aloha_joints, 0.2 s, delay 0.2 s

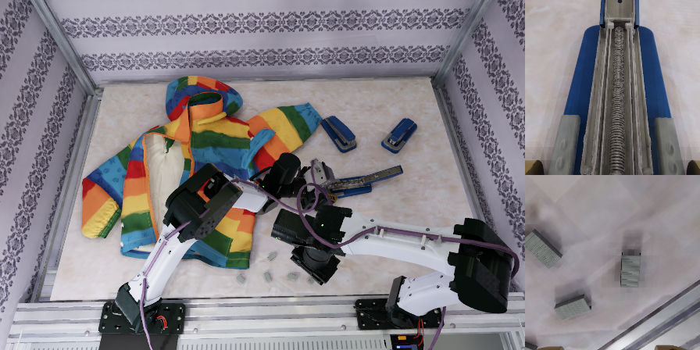R joints 64 80 54 -62 -2 108, 92 -96 78, -3 3 -100, -68 -73 -1, 35. L joints -45 137 77 35 31 13, 337 -178 11, 16 -91 -38, -98 -17 1, 59. Camera -150 8 953, 49 1 -87, -2 -100 -1
[-0.784, 2.393, 1.343, 0.607, 0.534, 0.234, 0.62, 1.121, 1.395, 0.943, -1.089, -0.037, 1.879, 0.36]

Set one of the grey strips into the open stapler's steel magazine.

[-0.784, 2.393, 1.343, 0.607, 0.534, 0.234, 0.47, 1.150, 1.405, 0.890, -1.039, 0.001, 1.960, 0.36]
